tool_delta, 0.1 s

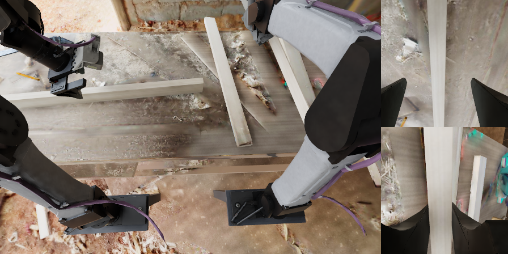R 263 406 454, 47 61 64, 71 -69 12, 24. L -330 459 301, 31 95 6, 12 2 -99, 87. Camera 566, 2 94 33, 100 -2 0

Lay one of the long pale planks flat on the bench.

R497543519483491503476 L499498509497499499500
